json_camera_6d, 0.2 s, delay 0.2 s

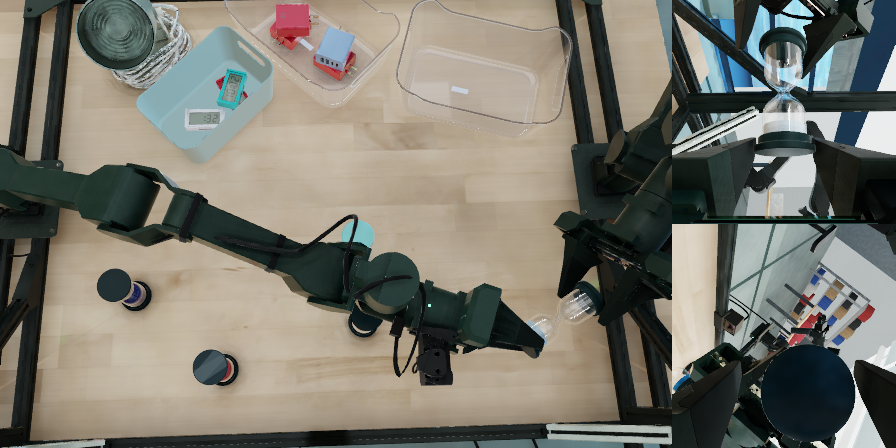R 297 93 708, -58 81 8, 34 32 -88, 65. L 222 137 690, 95 31 -9, 0 -27 -96, 46. Camera 909, 1 -27 -96
{"right": {"position": [0.297, 0.093, 0.708], "rotation": [0.746, 0.482, 0.459, 0.335, 0.324, -0.885], "gripper": 0.065}, "left": {"position": [0.222, 0.137, 0.690], "rotation": [0.327, -0.911, 0.251, -0.005, -0.268, -0.964], "gripper": 0.046}}

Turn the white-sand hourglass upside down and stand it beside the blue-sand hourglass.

{"right": {"position": [0.300, 0.090, 0.708], "rotation": [0.747, 0.481, 0.460, 0.337, 0.322, -0.885], "gripper": 0.080}, "left": {"position": [0.222, 0.137, 0.690], "rotation": [0.327, -0.911, 0.251, -0.005, -0.268, -0.964], "gripper": 0.000}}
